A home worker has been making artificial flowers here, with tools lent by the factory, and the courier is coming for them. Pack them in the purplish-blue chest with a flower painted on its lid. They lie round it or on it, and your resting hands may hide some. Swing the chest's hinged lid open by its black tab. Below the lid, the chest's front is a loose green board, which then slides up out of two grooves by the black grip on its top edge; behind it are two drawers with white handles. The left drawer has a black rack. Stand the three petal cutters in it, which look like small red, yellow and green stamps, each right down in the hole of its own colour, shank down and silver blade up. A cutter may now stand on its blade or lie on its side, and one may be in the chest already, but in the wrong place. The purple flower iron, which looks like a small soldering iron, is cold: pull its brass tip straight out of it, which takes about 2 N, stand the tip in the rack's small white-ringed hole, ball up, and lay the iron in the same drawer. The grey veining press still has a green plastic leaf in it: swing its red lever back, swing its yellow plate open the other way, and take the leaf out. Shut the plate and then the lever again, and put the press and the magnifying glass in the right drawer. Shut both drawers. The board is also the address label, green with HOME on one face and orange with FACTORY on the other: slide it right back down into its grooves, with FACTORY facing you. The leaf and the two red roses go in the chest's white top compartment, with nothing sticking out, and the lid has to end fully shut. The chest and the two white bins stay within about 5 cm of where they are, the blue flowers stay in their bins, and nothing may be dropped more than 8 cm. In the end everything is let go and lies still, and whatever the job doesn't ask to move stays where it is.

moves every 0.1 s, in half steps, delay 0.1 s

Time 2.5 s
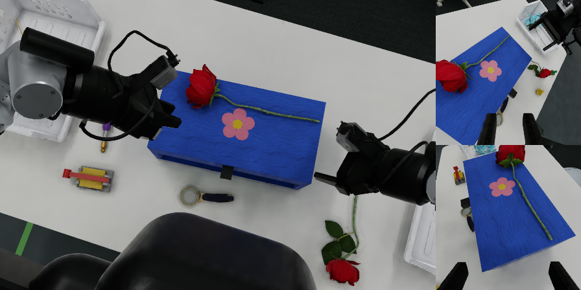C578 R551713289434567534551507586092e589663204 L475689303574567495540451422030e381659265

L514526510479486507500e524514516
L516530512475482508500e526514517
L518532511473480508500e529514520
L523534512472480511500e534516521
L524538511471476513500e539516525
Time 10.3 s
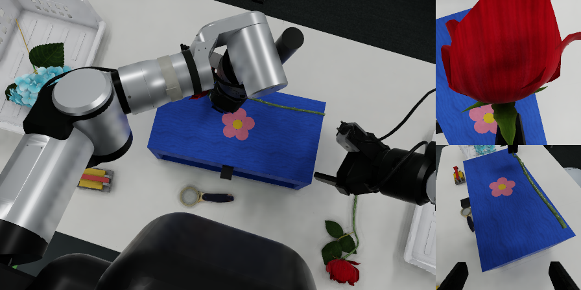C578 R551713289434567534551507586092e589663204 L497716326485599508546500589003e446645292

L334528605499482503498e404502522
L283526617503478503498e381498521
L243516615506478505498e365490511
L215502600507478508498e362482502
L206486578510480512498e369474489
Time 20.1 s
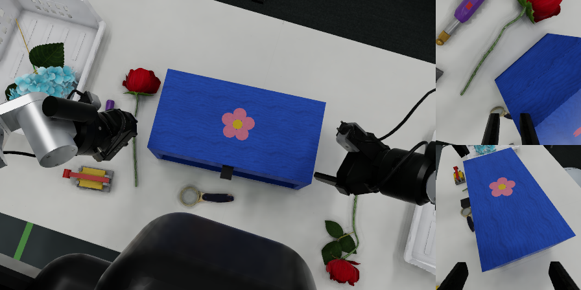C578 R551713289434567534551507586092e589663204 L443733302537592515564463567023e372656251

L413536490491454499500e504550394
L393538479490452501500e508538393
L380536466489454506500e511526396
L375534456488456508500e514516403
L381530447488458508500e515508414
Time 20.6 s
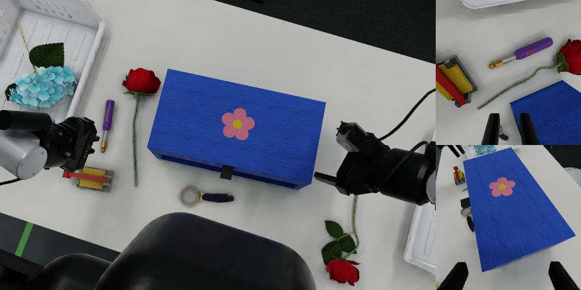C578 R551713289434567534551507586092e589663204 L416741297528594521533471590023e374665227

L390524444488462510500e514502424
L408518447490470509500e514500439
L432512457492478507500e511498455
L459508471495488504500e507498475
L484504488e503498489
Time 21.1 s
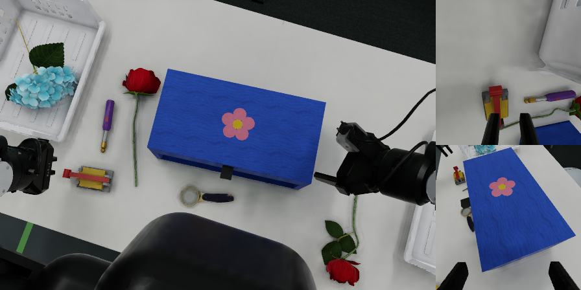C578 R551713289434567534551507586092e589663204 L396745286517597519513479597023e377666213

L494502495
hold
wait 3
R500492500
R500484500
R500482500
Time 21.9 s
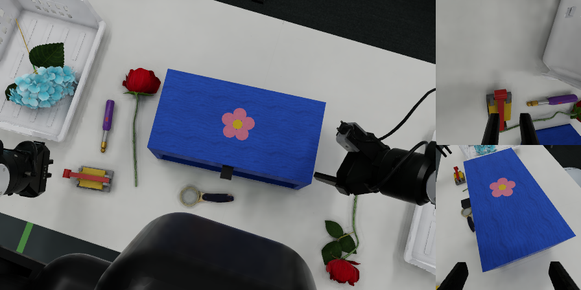C578 R551712289434567534551507586092e589662204 L395746286516597519513479597023e377666212

R500482500
R496484499500504500460
R494486500499504498460
R470470493494516495468
R446452488492530494487e509490470
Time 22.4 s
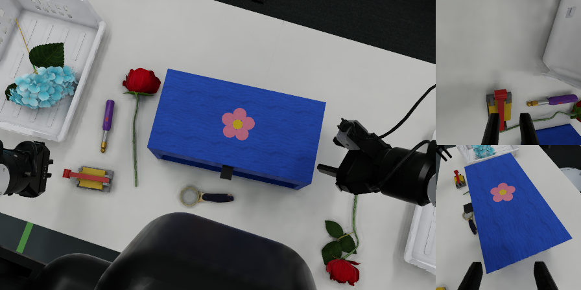C578 R549707290438569537558509581050e591661203 L395746286516597519513479597023e377666212

R433444481491530492500e509490476
R434444483491532492500
R433442486493530492500
R430442484493528492500
R458462492498514494500
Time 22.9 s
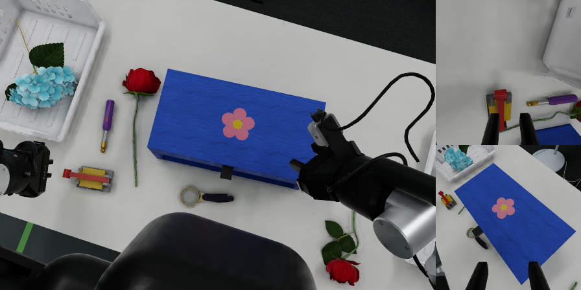C578 R532693285457577547582511557046e592659201 L395746286516597519513479597023e377666212

R481484500
hold
hold
hold
R497502499498502501500e498502501
R494508500494504502500e495504506
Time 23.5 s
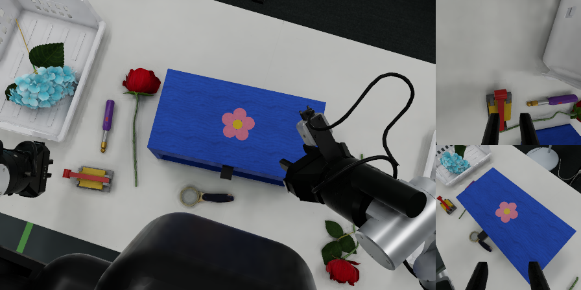C578 R530691285458577548582510556046e591659205 L395746286516597519513479597023e377666212

R485516500492506502500e493508513
R479526500489510504500e489512518
R472534496483514505500e484516524
R465538496481516506500e481518531
R458542494478516505500e478518536
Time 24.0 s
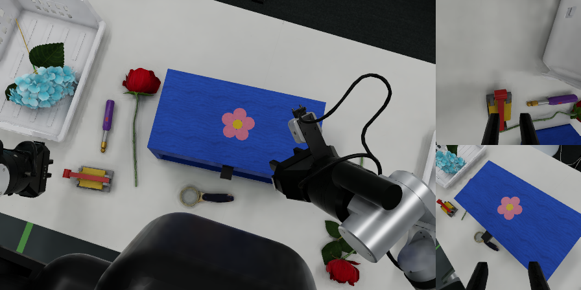C578 R524698285459581542587520545046e588662210 L395746286516597519513479597023e377666212

R454546494478518503500e473518542
R451546492477520499500e471518547
R448548489478520496500e466516551
R446546488482520495500e464514551
R447546485483520493500e462512552
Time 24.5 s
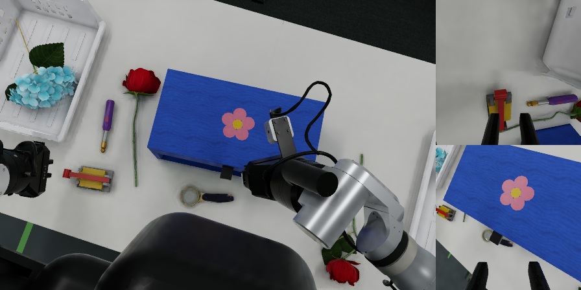C578 R513711282468589532594526522046e581666221 L395746286516597519513479597023e377666212

R452544486484520488500e458510553
R456540487488522487500e456506554
R459536490493522485500e456502552
R465534490499520484500e457500549
R470528493503518482500e456498545
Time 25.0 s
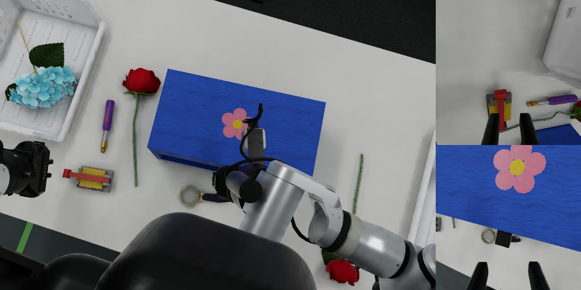C578 R503722278486595528599515498046e570667233 L395746286516597519513479597023e377666212

R477524495505516484500e459496542
R481520500508516485500e460492540
R486516502510514486500e463492535
R489510504513512488500e467492529
R491506505512510490500e472492524
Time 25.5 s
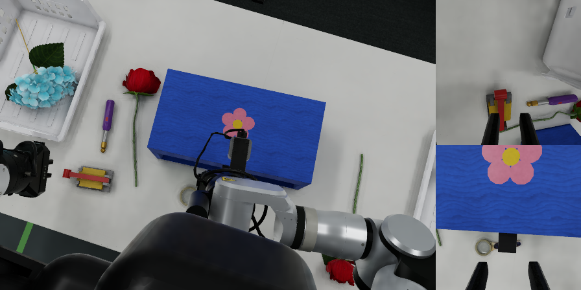C578 R499728277503593536598503483046e561666242 L395746286516597519513479597023e377666212

R494504506510506493500e477494520
R497502505509504495500e483494514
R499502503505504496500e490498507
Re493500504
hold
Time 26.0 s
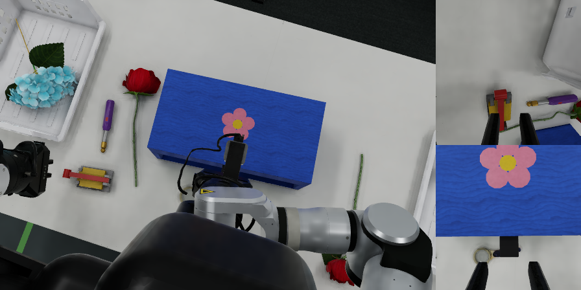C578 R498728278509591541598500479046e557665245 L395746286516597519513479597023e377666212

hold
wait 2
R502510506
R503520510
R504526511
R503528510
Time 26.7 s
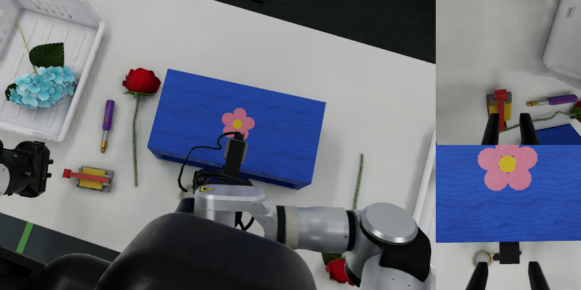C578 R499732280509591541598500479046e557665245 L395746286516597519513479597023e377666212

R503528510
R503528510e499498503
R506528511e499498503
R504522511
R502512506500500500460
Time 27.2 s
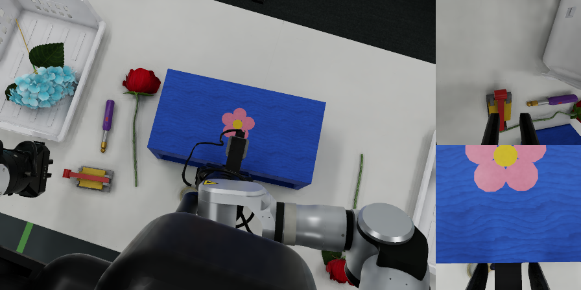C578 R500738283509591541598500478046e557666245 L395746286516597519513479597023e377666212

R499504498500500500460
R499500498500498500468
R499500498500498500474
R499500498500500500474
R499502498500500500474
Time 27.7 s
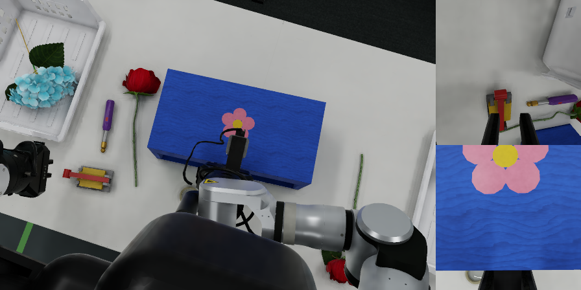C578 R500739283509590542598500479026e557665246 L395746286516597519513479597023e377666212

R502470508502500499490
R504438518506500498490
R507426527508500500490
R506428532508500500490
R506442532508500498490
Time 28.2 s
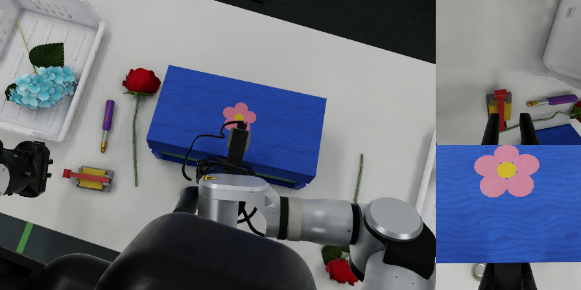C578 R501726287510589545598500479026e558661248 L395746286516597519513479597023e377666212

R507452529508500498490
R508448537508500500490e508458525
R511438547510500499490e507448529
R511442549510500499490
R510454545508502500490
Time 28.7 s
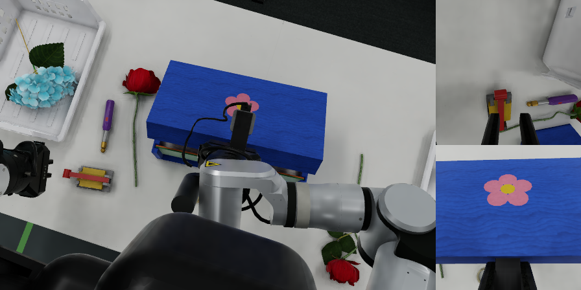C578 R502714294510587549598500479026e559653253 L395746286516597519513479597023e377666212

R512454551510502497490
R513446561511500496490
R513452561510500499490e505456517
R512462551508502500490e504460513
R509472543508502500490
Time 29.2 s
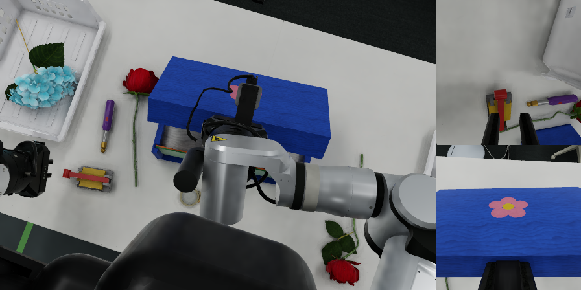C578 R505705305512584553598500479026e560646256 L395746286516597519513479597023e377666212

R510478537506500500490
R509480535506500500490
R508482533506502498490
R508482533
R508484533504500499490
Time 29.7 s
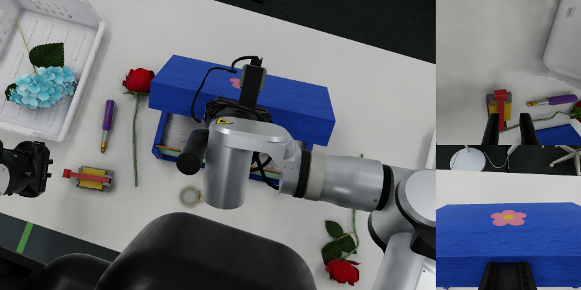C578 R506701312512582556598499479026e560642258 L395746286516597519513479597023e377666212

R508484533506500500490
R508484533
R508486533506502500490
R508488533
R509488535504500499490
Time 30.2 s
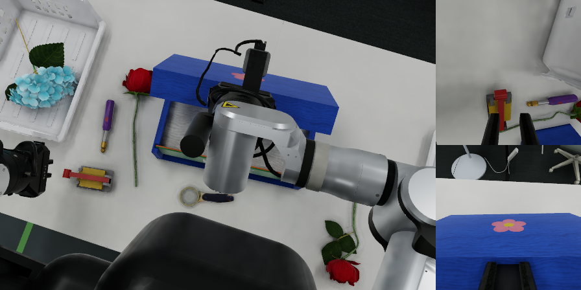C578 R508698319513580559598500479026e560640259 L395746286516597519513479597023e377666212

R508490533504500499490
R508492531
R508494531504500499490
R508494531
R508496531504500499490
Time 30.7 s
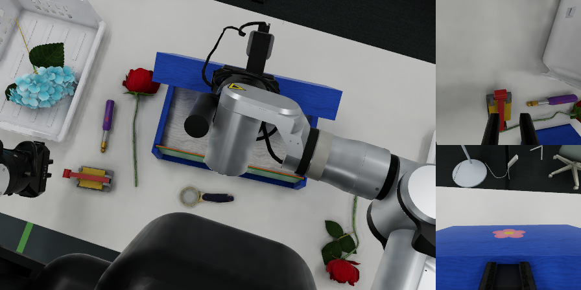C578 R509696327513578561598500479026e558638259 L395746286516597519513479597023e377666212

R508498531
R507500529504502499490
R507500529
R507502529504500499490
R508502527
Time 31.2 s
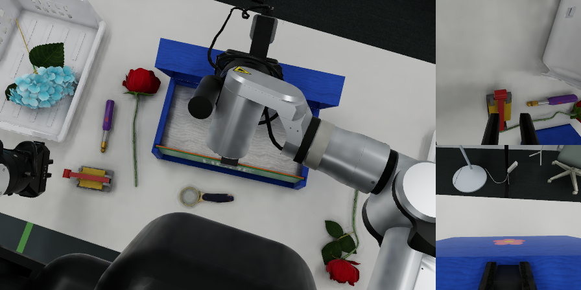C578 R511695335514576564598500479026e557638260 L395746286516597519513479597023e377666212

R508504527
R507504529502500499490
R507504527
R508506527504500499490
R508508527
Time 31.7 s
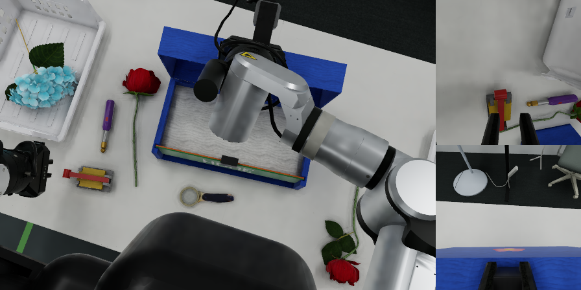C578 R512695342514574566598500479026e554638261 L395746286516597519513479597023e377666212

R509508529502500499490
R508508527502502499490
R508508527
R508510527504500499490
R508510527
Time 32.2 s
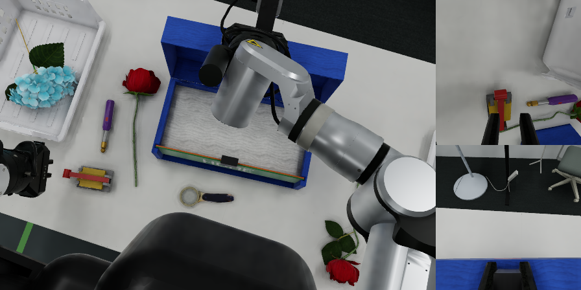C578 R514696349514572568598500479026e551639262 L395746286516597519513479597023e377666212

R508510527
R508512527502502499490
R508510527504502499490
R507508521
R503504510502500499524
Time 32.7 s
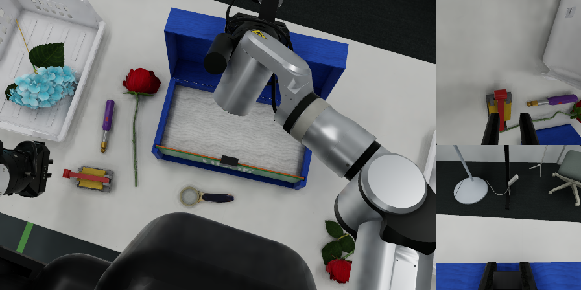C578 R515698355515571569598500479026e547639263 L395746286516597519513479597023e377666212

R503502503500500500524
R503502501500500500520
hold
hold
hold
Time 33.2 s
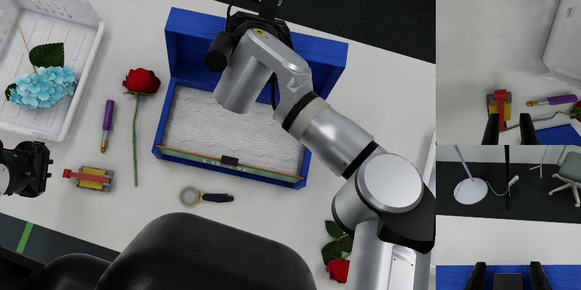C578 R515698356515570569598500479049e547639263 L395746286516597519513479597023e377666212

hold
R500490485
R495478470
R494474466
R495474470
R496472474500500500512
R496470474500500500512
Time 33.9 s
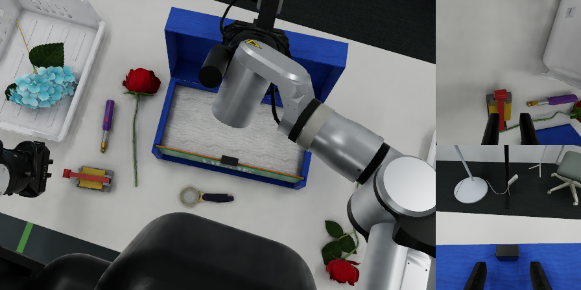C578 R514694348515571569598500479055e552638262 L395746286516597519513479597023e377666212

R494470475502500499507
R492470475
R496480487
R499490498
R500496500
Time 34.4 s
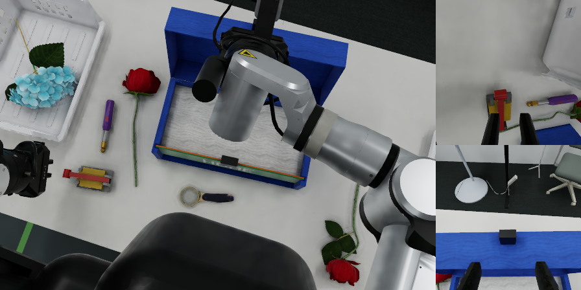C578 R513689343515570569598499479061e555637261 L395746286516597519513479597023e377666212

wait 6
R498528482490500503500e499510498
R491596432464502507500e498538492
R480670364435504512500e492570482
R460700307417502516500e487590473
R448680282414498519500e485594465
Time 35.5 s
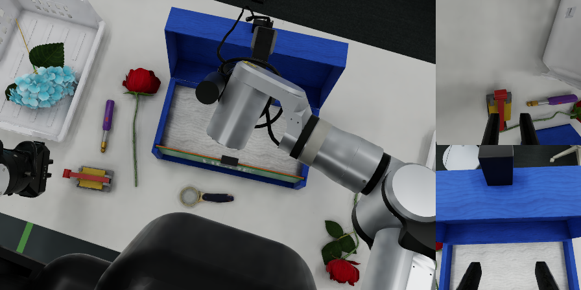C578 R509716318510593536597498477061e554645258 L395746286516597519513479597023e377666212

R443632300426498519500e486580462
R460574366452500515500e490554474
R480530443480500509500e496524487
R496508489
hold
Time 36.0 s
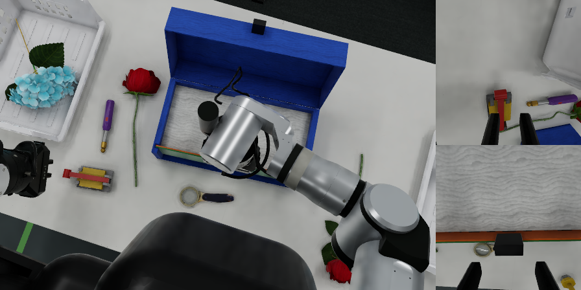C578 R501734290500600500598500478061e552658253 L395746286516597519513479597023e377666212

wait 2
R497510499
R499520498
R501528497
R501532497
R499528498
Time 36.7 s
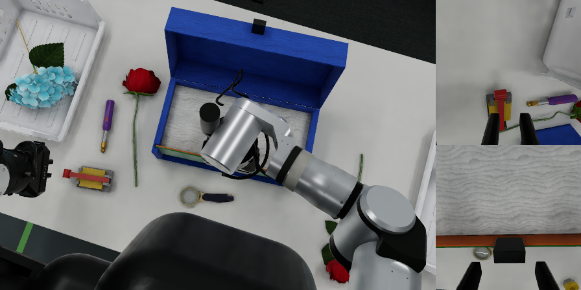C578 R501739290499600500598501478061e551660252 L395746286516597519513479597023e377666212

R501528496
R499530498
R501528497
R499514498499498498460
R499506498499498498460
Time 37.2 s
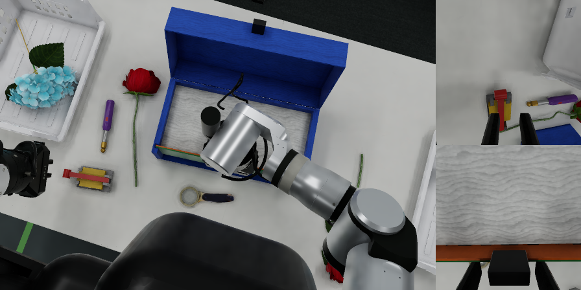C578 R501745290499600500598501478048e549662251 L395746286516597519513479597023e377666212

R499502498502498499460
R500502500502498499460
R500502500500500500460
R500502500500500500460
R500460500
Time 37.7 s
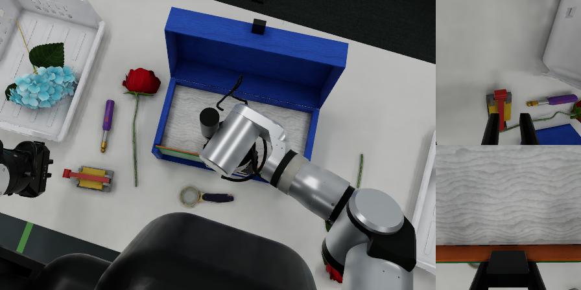C578 R501745290500600500598500479040e550661252 L395746286516597519513479597023e377666212

R500418500
R499396503
R501396504
R504420505
R508442504502496499490
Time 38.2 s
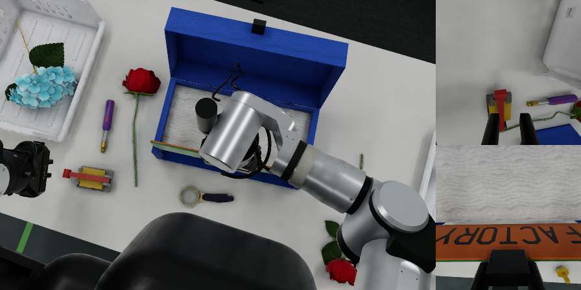C578 R501723289500600499598500479040e555654254 L395746286516597519513479597023e377666212

R517458495499492498490
R524460490499490498490
R549446476499478498490e554450498
R570430463497468497490e575434491
R587424462498466494490
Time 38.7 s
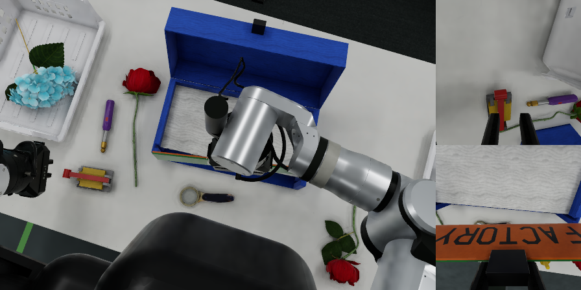C578 R509710283501600496600499497040e565645254 L395746286516597519513479597023e377666212

R584426461498466494490
R582424460499466496490
R582424460499466496490e568416464
R581424458498468494490e564406457
R586422460498468494490
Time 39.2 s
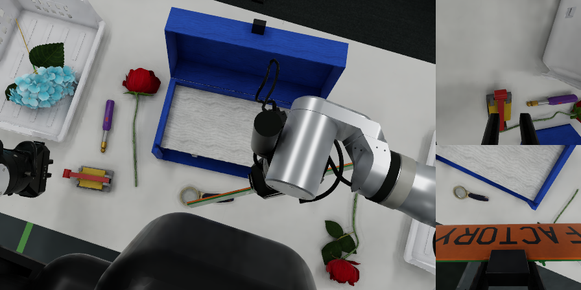C578 R529691271505600493595497530040e582628245 L395746286516597519513479597023e377666212

R584422459498466494490
R584424459498468494490
R581424458499468496490e545420423
R581424458499468496490e538418415
R552452477501484496490
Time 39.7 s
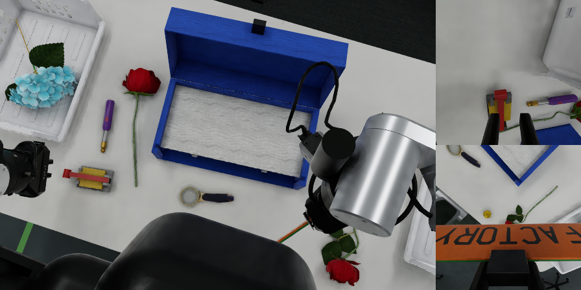C578 R549672259510599492579497561040e593613231 L395746286516597519513479597023e377666212

R520484496
hold
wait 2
R501502504e499502503
R497510518501496502490e497506509
R493522538500490506490e492514521
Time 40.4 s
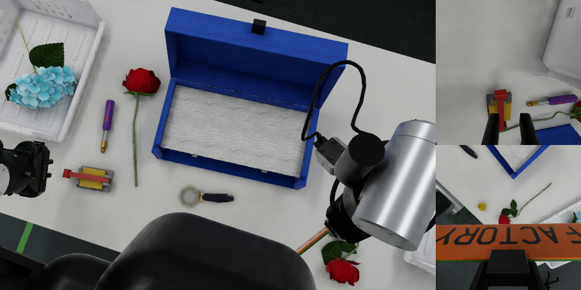C578 R551671260511599493578496562040e594609228 L395746286516597519513479597023e377666212

R490534554497486509490e487522531
R489548564497484509490e482530541
R489560573499482509490e478536545
R493574578498478507490e473542548
R500586580497476505490e468546550
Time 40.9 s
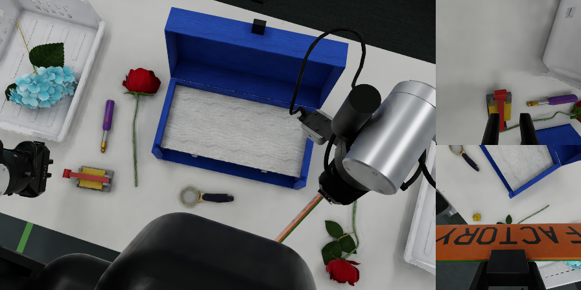C578 R549683278504600494566502575040e590616236 L395746286516597519513479597023e377666212

R505594576496474501490e463550549
R513600569497474497490e460552546
R519604561498472494490e459552542
R524602551497470490490e457552537
R526596542496468489490e456550533
